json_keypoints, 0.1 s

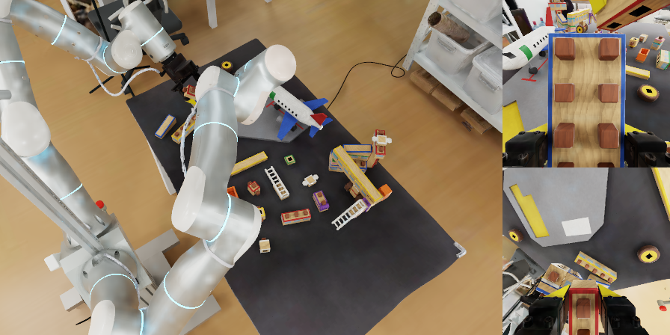R 577 170 210, -24 54 -81, -66 -70 -28, 31. L 565 294 118, 27 -61 -74, -93 -36 -4, 63. Camera 181 -611 1260, 28 41 -87, 83 -56 0
{"right": {"points": [605.9, 105.0, 306.5, 594.0, 188.0, 216.8, 560.3, 152.0, 202.7]}, "left": {"points": [533.0, 367.6, 207.2, 526.2, 278.8, 116.7, 603.8, 308.9, 119.6]}}

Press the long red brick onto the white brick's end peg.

{"right": {"points": [653.0, 98.8, 324.1, 630.1, 178.5, 236.8, 612.7, 168.9, 234.9]}, "left": {"points": [543.9, 350.4, 202.7, 556.2, 263.2, 118.4, 595.9, 279.4, 118.4]}}
